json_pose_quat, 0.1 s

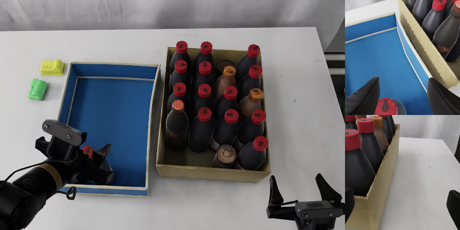R 180 -294 166, 97 2 -26, 2 -100 2, 100. L 247 156 249, 69 -37 -62, -47 -88 0, 53. Camera -3 0 865, 46 -2 -89, -2 -100 1
{"right": {"position": [0.180, -0.294, 0.166], "rotation": [0.000, 0.792, 0.016, 0.610], "gripper": 0.100}, "left": {"position": [0.247, 0.156, 0.249], "rotation": [0.105, 0.874, -0.217, 0.422], "gripper": 0.053}}

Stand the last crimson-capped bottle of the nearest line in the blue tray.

{"left": {"position": [0.242, 0.119, 0.239], "rotation": [0.110, 0.880, -0.252, 0.387], "gripper": 0.054}}
